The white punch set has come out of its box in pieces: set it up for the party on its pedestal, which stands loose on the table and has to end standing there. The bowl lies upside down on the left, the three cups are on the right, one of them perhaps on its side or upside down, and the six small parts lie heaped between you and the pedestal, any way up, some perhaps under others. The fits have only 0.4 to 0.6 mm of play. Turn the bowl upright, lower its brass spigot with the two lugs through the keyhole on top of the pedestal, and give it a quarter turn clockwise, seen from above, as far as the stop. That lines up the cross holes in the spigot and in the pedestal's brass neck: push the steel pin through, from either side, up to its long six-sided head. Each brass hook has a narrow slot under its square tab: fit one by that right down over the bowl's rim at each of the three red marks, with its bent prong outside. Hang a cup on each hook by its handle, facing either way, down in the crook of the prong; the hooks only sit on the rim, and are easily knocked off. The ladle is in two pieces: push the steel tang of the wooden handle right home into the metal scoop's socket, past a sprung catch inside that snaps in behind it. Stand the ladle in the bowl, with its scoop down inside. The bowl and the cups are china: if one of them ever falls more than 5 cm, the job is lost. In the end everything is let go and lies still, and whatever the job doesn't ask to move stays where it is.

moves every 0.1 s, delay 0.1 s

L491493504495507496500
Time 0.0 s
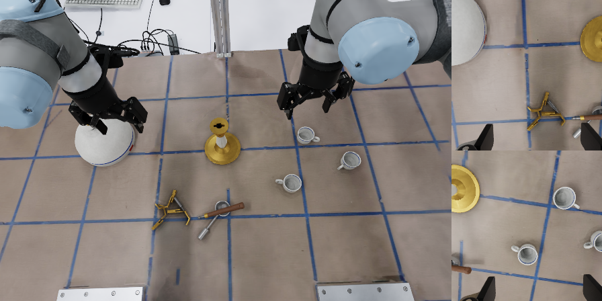C565 R544633334501599488598501518088 L433632324503600492600497500088

L482487508491514491500
L470480513487523483500
L460477516484529477500
L453478519485533469500
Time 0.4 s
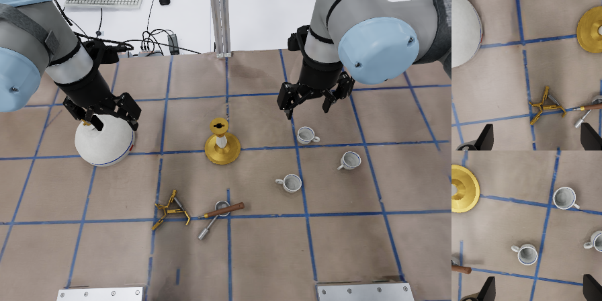C565 R544633334501599488598501518088 L430630325508599485599490490088

L448480521486535463500
L446486522491534458500
L445491523495533454500
L444499524501529451500
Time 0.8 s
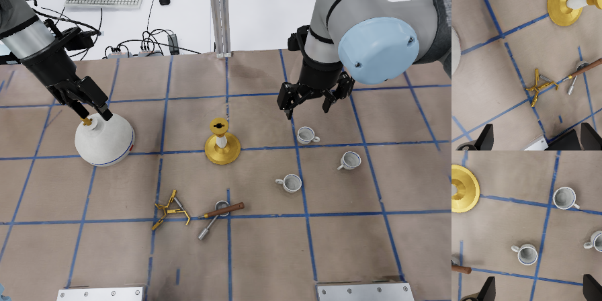C565 R544633334501599488598501518088 L418625330529590468586461466088

L444504525506526449500
L443512525512522448500
L443517525516519447500
L443525526522515448500
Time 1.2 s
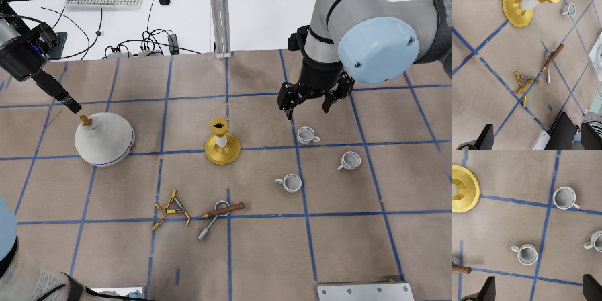C565 R544633334501599488598501518088 L405626336555574460553433448088

L443531526526511448500
L443539526530506450500
L443545527533503452500
L443552527537498455500
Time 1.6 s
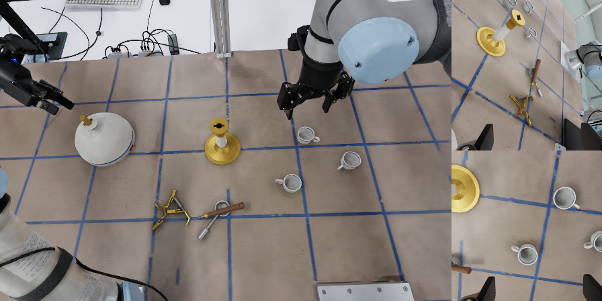C565 R544633334501599488598501518088 L391633342579551465515430431088

L443558527539495457500
L443565526542491461500
L443570526543488464500
L447573524542485469500
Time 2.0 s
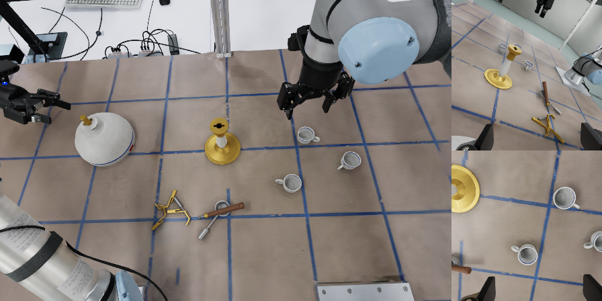C565 R544633334501599488598501518088 L378647348594528480495453412088

L451574523540483473500
L465567520534484479500
L477559517528486484500
L492544512520489489500
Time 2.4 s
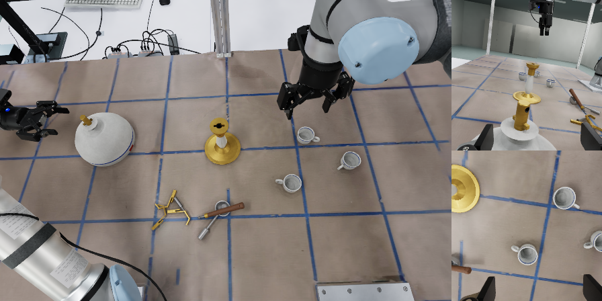C565 R544633334501599488598501518088 L367664353600508499500485401088

L503530508513493493500
L507518505508496496500
L506510502504498498500
L505506501
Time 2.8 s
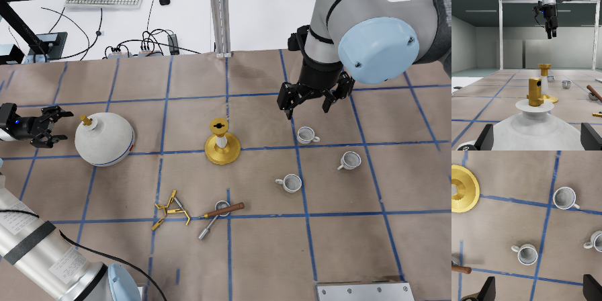C565 R544633334501599488598501518088 L366672356600500506506499400088

L503503501
L502502501
hold
hold
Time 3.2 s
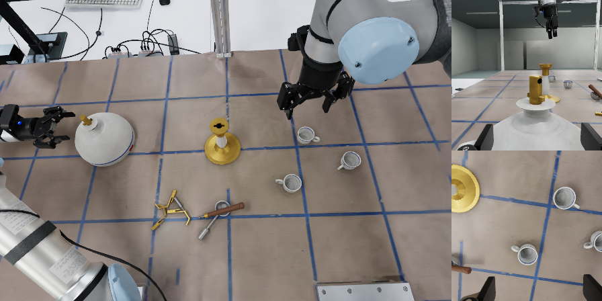C565 R544633334501599488598501518088 L367673356600500507507500400088

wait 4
L509501499
L518502499
L528502500
L536501500
L538500501
L538499501
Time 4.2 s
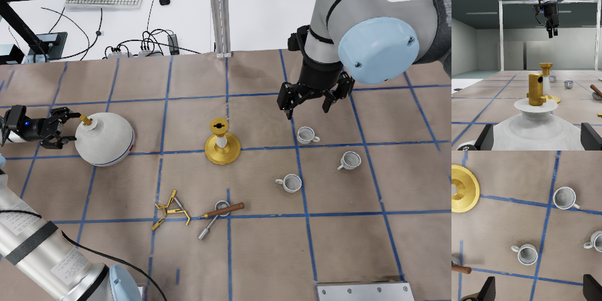C565 R544633334501599488598501518088 L373674356600500507507500400088

L532499501
L526498501
L517498501
L510498501
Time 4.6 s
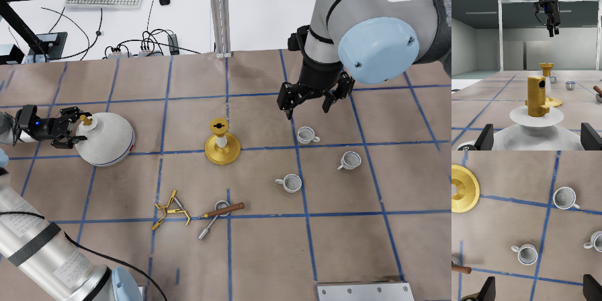C565 R544633334501599488598501518088 L381675356600500507507500400088

L505498500500500501474
L502498500500500501474
L501498500500500501460
L501498500500500500460
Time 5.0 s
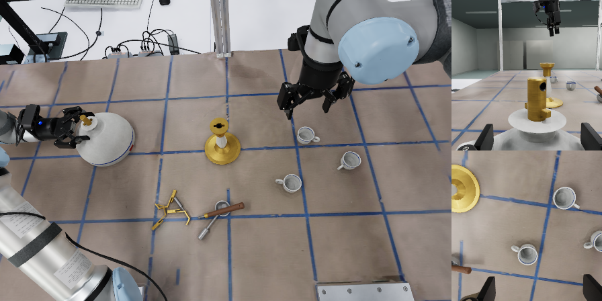C565 R544633334501599488598501518088 L382675356600500507507500400083

L500498500500500500460
L500498500500500500460
L500500500501500500460
L500499500500500500460
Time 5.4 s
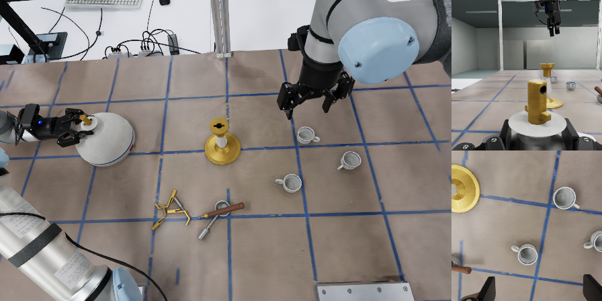C565 R544633334501599488598501518088 L383674356600500507507500400055

L500500500500500500460
L500493500500500500460
L500487500
L503477500497499500490
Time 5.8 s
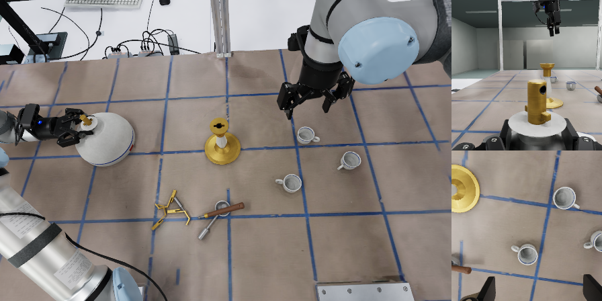C565 R544633334501599488598501518088 L383674356600500507507500400055

L506469500495498499490
L516467500486494498490
L526467499478491497490
L539472498468488495490
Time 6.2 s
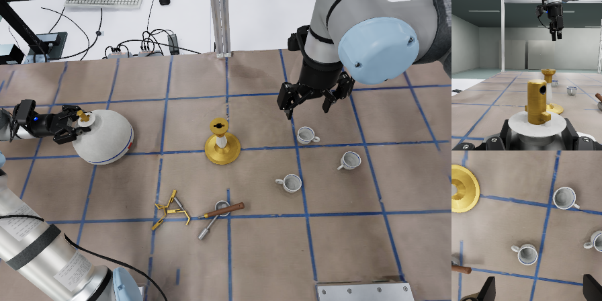C565 R544633334501599488598501518088 L384667357600500509509495401055

L549476497460485494490
L556480496454484491490
L561482496450483489490
L564483495448483487490
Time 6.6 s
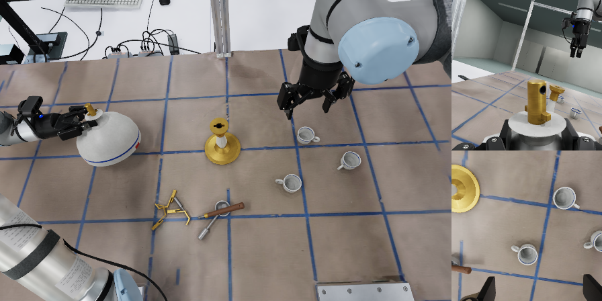C565 R544633334501599488598501518088 L395661356598500520519465408055

L565484495448483485490
L565485495448483483490
L566485495448484481490
L566485495448485479490
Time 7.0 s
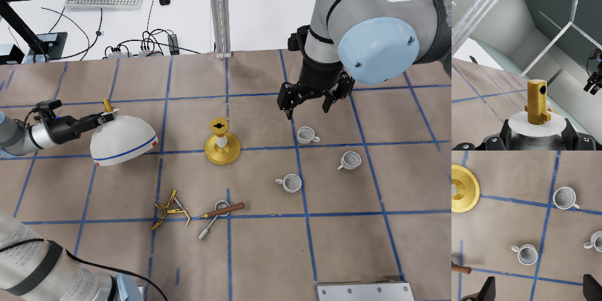C565 R544633334501599488598501518088 L411657355594500534524428435055

L566485494449486477490
L566485494449487475490
L566485494450488474490
L567485494450489473490
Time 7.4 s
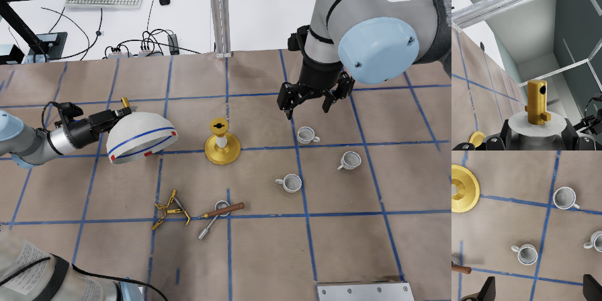C565 R544633334501599488598501518088 L427653354589500545513404474055

L567485494450490472490
L568485494451491471490
L568485494451491469490
L568484494452492468490
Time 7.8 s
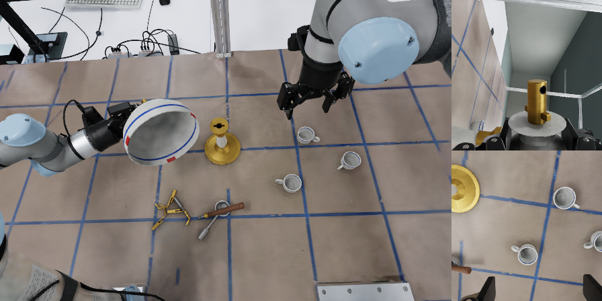C565 R544633334501599488598501518088 L443650353585501553491402516055

L567484494452492468490
L567484494453493467490
L567484494453494467490
L568485494454495466490
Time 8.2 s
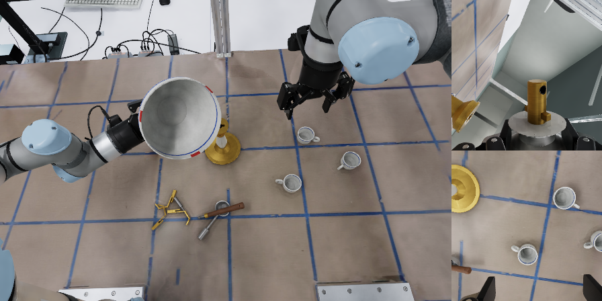C565 R544633334501599488598501518088 L459646352581500558464421550055

L568485494454495465490
L567486494455496466490
L565487493456496466490
L556494494462497470490
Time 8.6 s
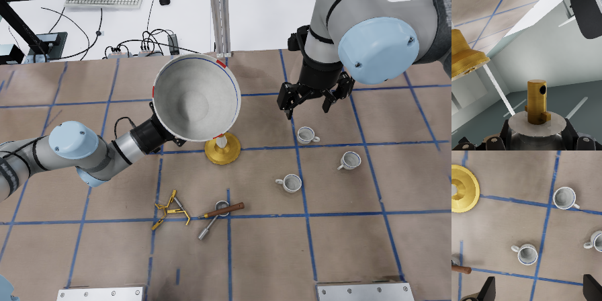C565 R544633334501599488598501518088 L476642351579500562444458572055

L548500496468497474490
L534511497477498482490
L523519499485499488490
L514524500491499493490
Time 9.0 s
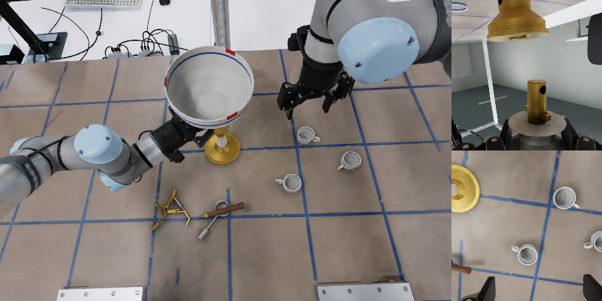C565 R544633334501599488598501518088 L488642349577500563437493577055

L508525500495500496490
L504520500497500498490
L502514500
L500509500
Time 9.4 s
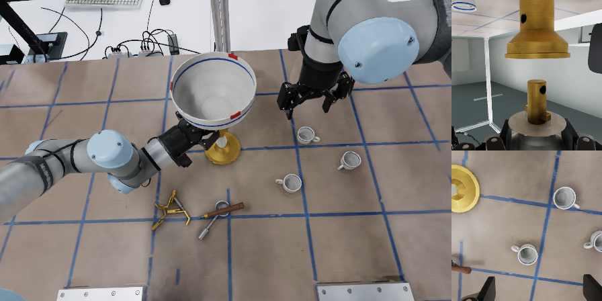C565 R544633334501599488598501518088 L490647349577500564436500577055

L500505500
L500503501
L500502501
hold
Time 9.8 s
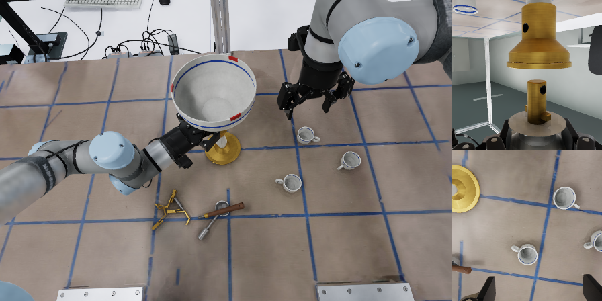C565 R544633334501599488598501518088 L490648349577500564436500577054

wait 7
L500501499
L500502499
L499503499501501500490
L499504499
L499504499
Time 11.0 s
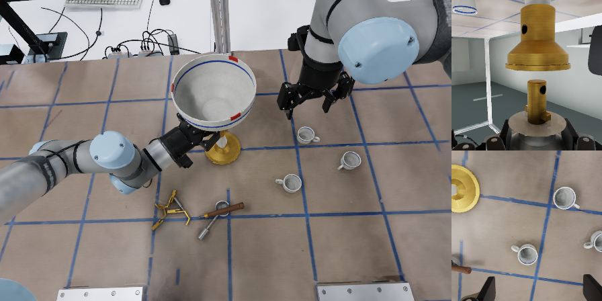C565 R544633334501599488598501518088 L490648349577500564436500577054

L499505500
L500505500500501500490
L500505499
L500505499499502500490
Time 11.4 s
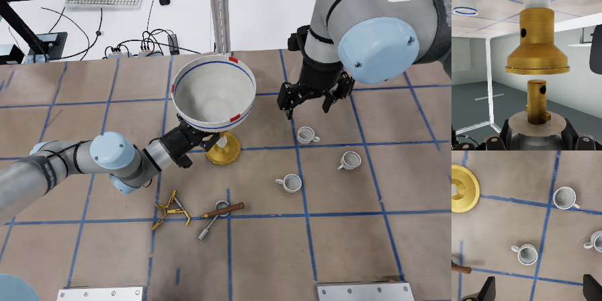C565 R544633334501599488598501518088 L490649349578500563437500578054

L499505499
L499505500
L499505500
L499505500
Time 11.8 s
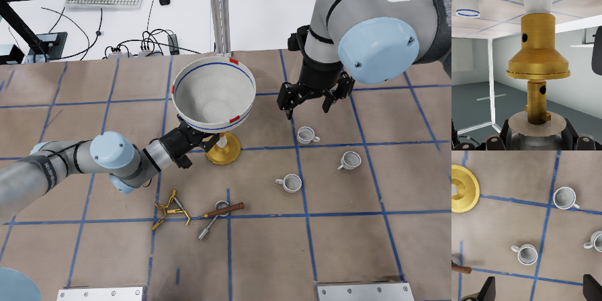C565 R544633334501599488598501518088 L490650349579500562438500579054

L500505500
L500505500
L500505500
L500506500
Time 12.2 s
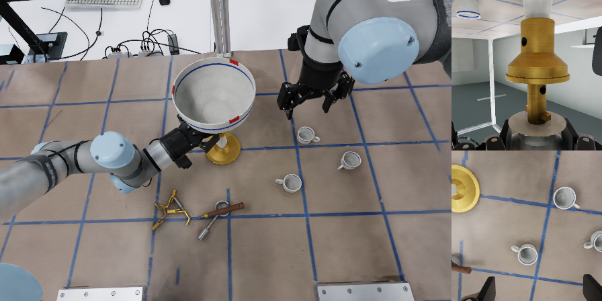C565 R544633334501599488598501518088 L490651349579500562438500579054

L500506500
L500505499
L500505499
L500505499
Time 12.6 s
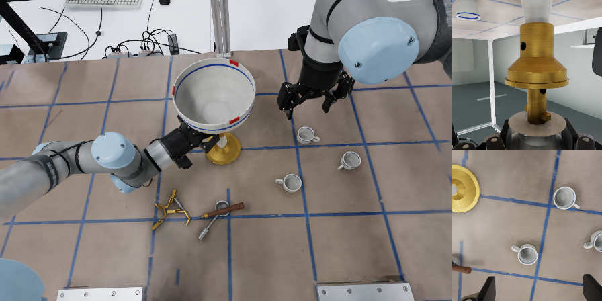C565 R544633334501599488598501518088 L490652349579500562438500579054

L500506499
L500500500
hold
hold
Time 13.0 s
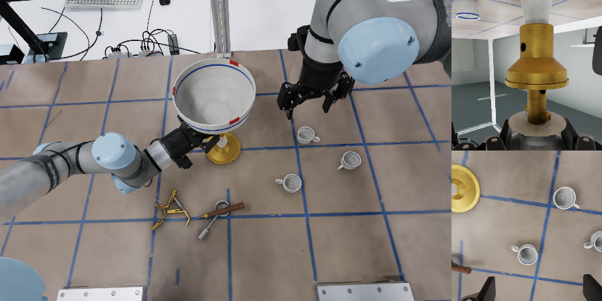C565 R544633334501599488598501518088 L490652349579500562438500579054

hold
hold
L500497500
L500496500
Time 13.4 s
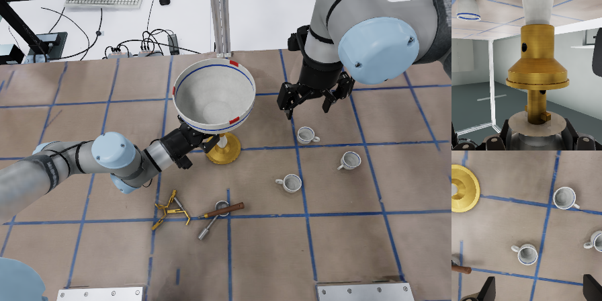C565 R544633334501599488598501518088 L490652349579500562438501579054

L500495500
L500495500
L500496500
L500497500
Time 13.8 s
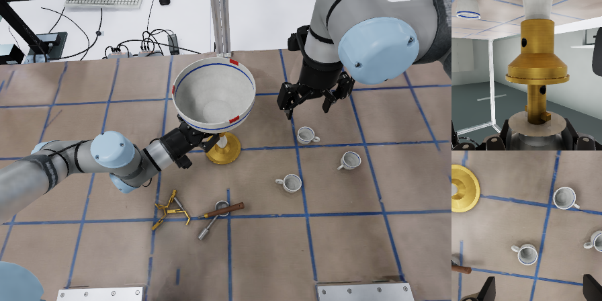C565 R544633334501599488598501518088 L490651349579500562438501579054

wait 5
L500501500
L500502500501500500490
L500503500
L500505500
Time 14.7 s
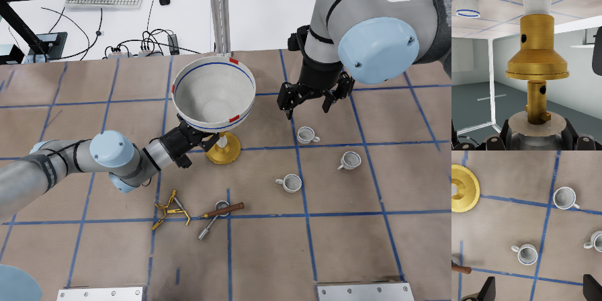C565 R544633334501599488598501518088 L490650349579500562438500579054

L500506500
L501507500
L500506500
L500506499
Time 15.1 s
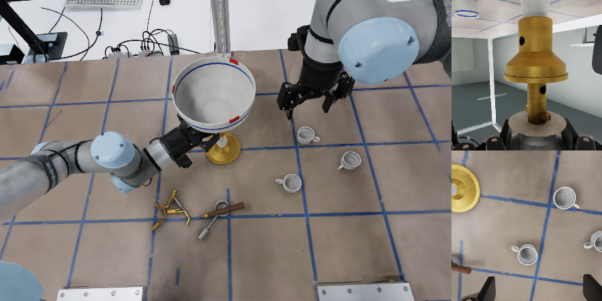C565 R544633334501599488598501518088 L490651350579499562438500579054

L500506499
L500507499
L500507499
L500507499
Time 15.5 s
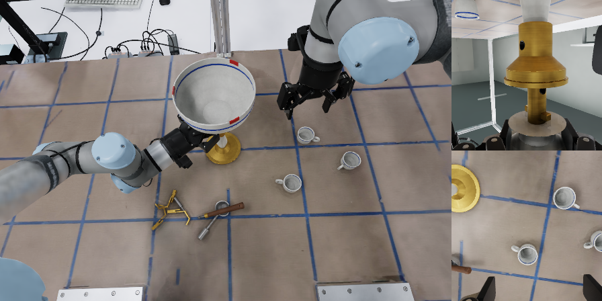C565 R544633334501599488598501518088 L490652350579499562438499579054

L500507499
L500500500
L500500500500500500490
hold
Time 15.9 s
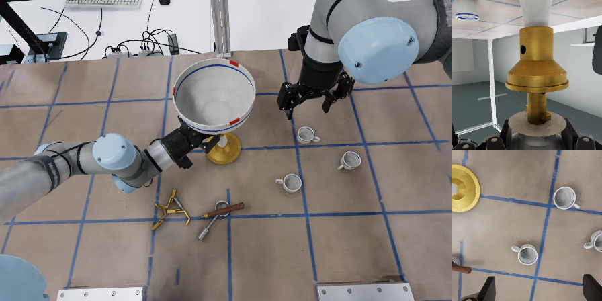C565 R544633334501599488598501518088 L490652350579499562438500579054

L500498501
L500498501
L500497501
L500496500
L500495500
L500495500
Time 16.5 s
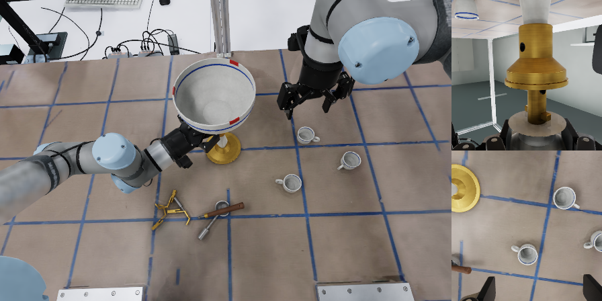C565 R544633334501599488598501518088 L490652350579499562438499579054

L500497500
L500498499
hold
hold
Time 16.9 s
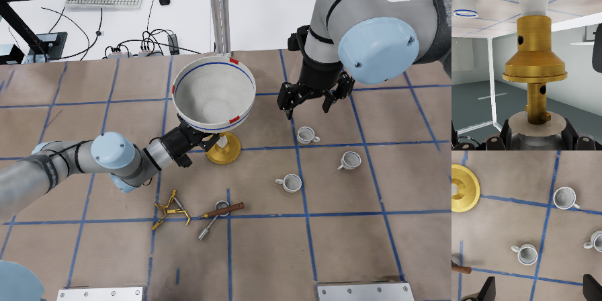C565 R544633334501599488598501518088 L490650350579499562438499579054

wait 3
L500502500
L500503500498501500490
L501504500
L501505500
L500505501
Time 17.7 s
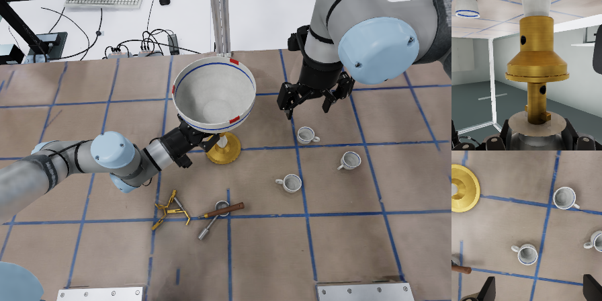C565 R544633334501599488598501518088 L490651349579499561439500579054

L500505501
L499505501
L499504501
L499504501
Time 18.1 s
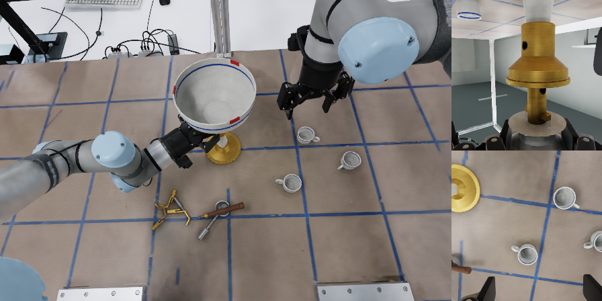C565 R544633334501599488598501518088 L490652349579500561439500579054

L500505501
L500504501
L500505501
L500500500
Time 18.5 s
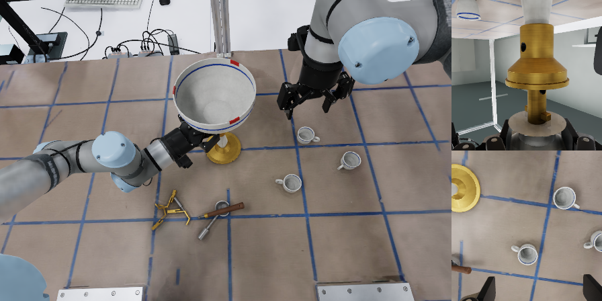C565 R544633334501599488598501518088 L490652350579500561439500579054

hold
hold
hold
hold
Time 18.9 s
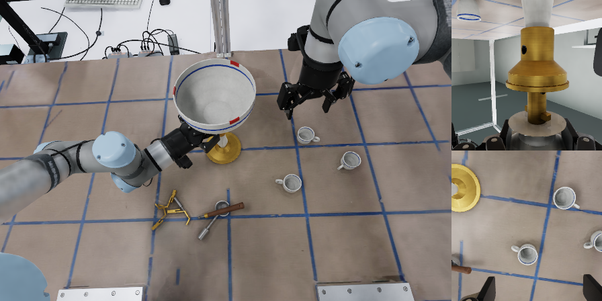C565 R544633334501599488598501518088 L490652350579500561439500579054

hold
hold
hold
hold
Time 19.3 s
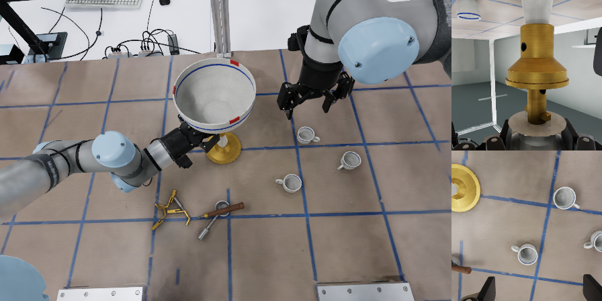C565 R544633334501599488598501518088 L490652350579500561439500579054

hold
L501501501
L501502501
L501504502501500501490
L500506502
L500509502
L500513501
L500500500
L500500500
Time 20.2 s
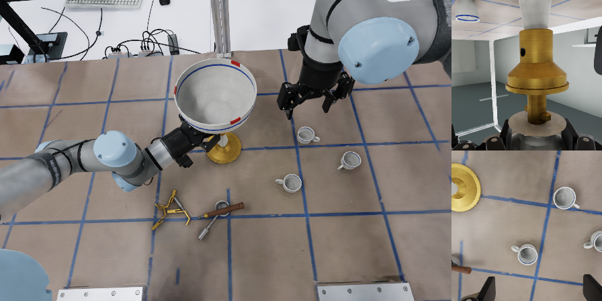C565 R544633334501599488598501518088 L491653350579500561439499579054

L500498500
L500498500
hold
hold
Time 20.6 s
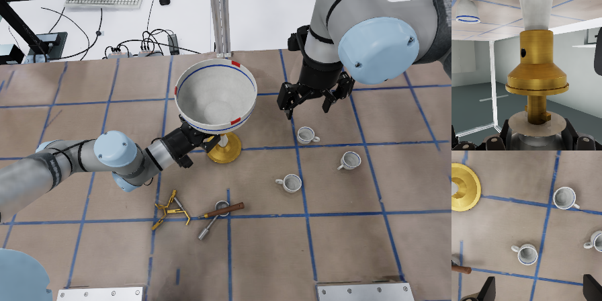C565 R544633334501599488598501518088 L491653350579500561439499579054

hold
L499499501
L499499502
L499503502
L500506502
L500510501
L500514501
L500516500
L500517499
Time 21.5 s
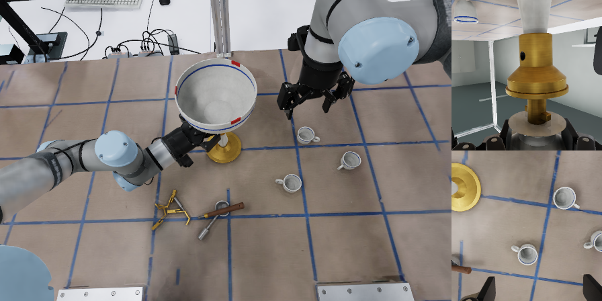C565 R544633334501599488598501518088 L491654351579500561439499579054

L500518499
L500519499
L500500500
hold
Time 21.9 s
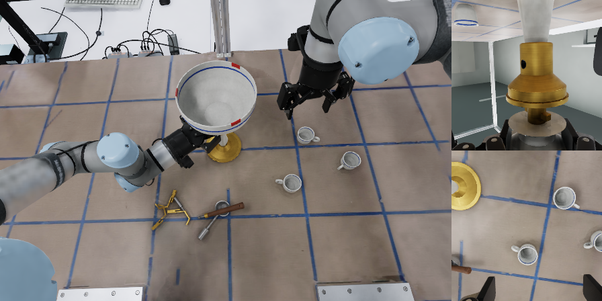C565 R544633334501599488598501518088 L491656351579500561439499579054

L500498500
L500498500
L500498500
hold
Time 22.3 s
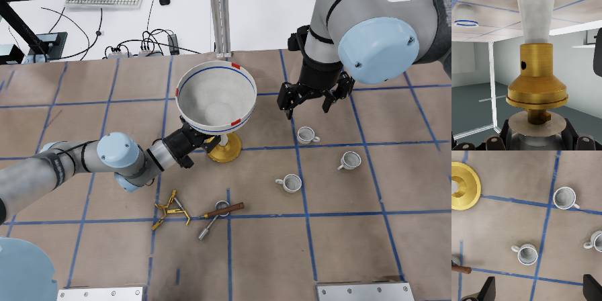C565 R544633334501599488598501518088 L491656351579500561439499579054

hold
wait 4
L500502501
L500504501
L500506501
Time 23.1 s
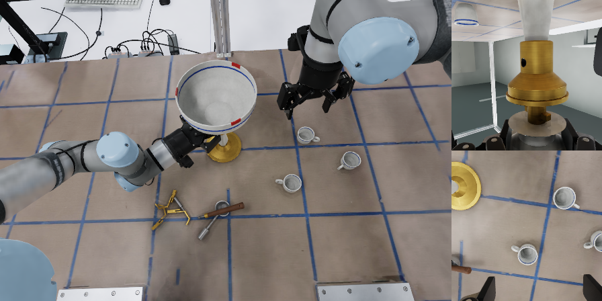C565 R544633334501599488598501518088 L491655351579500561439499579054

L500509501
L500511501
L500513501
L500514500
